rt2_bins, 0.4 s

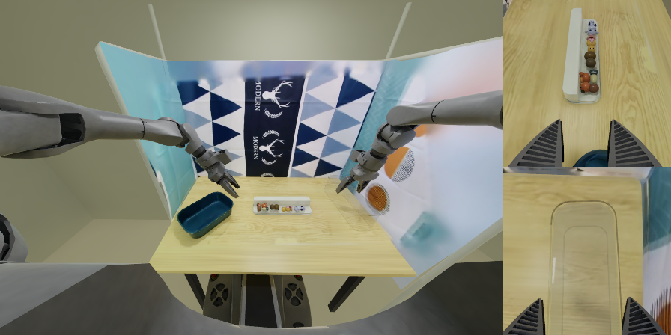R 324 -477 103, 22 1 -97, 4 -100 0, 101. L 296 98 131, 0 -56 -83, -100 1 0, 59. Base. Camera -239 25 578, 86 0 -51, 0 -100 0

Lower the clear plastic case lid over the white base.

0 124 146 170 127 130 151 52 128 128 128 128 128 128 128 128 128 128
